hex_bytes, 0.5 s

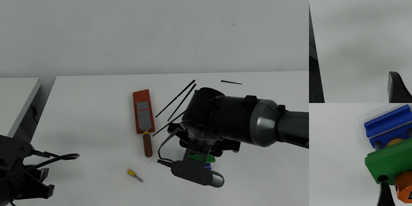R 87 472 290, 12 94 31, -93 0 36, 38. L -280 472 235, 7 76 65, 96 12 -24, 22. Camera 580, -4 74 67, 100 5 0

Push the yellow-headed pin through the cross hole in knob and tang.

7FD7F77EB79192FC9494E8699378CC614772BEDC5C
